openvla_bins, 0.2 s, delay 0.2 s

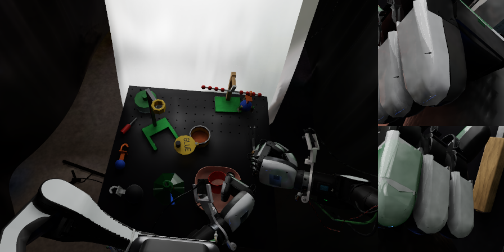R 229 64 757, -4 -18 98, 100 -3 3, 24, tips 39 97 69, 40 47 74, 24 75 5, 40 72 -8, 55 71 -20. L 81 155 717, -20 -30 93, 95 -29 11, 53, tips 16 -111 82, 16 -32 85, 14 -73 18, 31 -74 7, 48 -74 -3. Camera 740, 1 -51 -86

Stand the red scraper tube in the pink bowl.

128 128 128 128 128 128 83 128 128 128 128 128 128 128 128 128 128 128 128 128 128 128 128 130 130 128 128 130 166 128 128 128 128 128 128 128 128 128 128 128 128 128 128 128
